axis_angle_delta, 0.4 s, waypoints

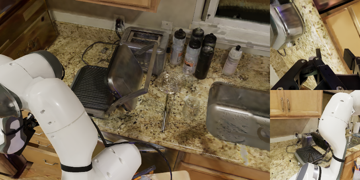R 451 322 46, 62 -46 -64, -29 62 -73, 46. Camera -251 -59 1046, 64 -8 -77, -13 -99 0

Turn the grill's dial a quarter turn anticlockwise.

position: 0.9 -1.4 6.8; rotation: -0.64 0.28 0.72 16.5; gripper: 4.6
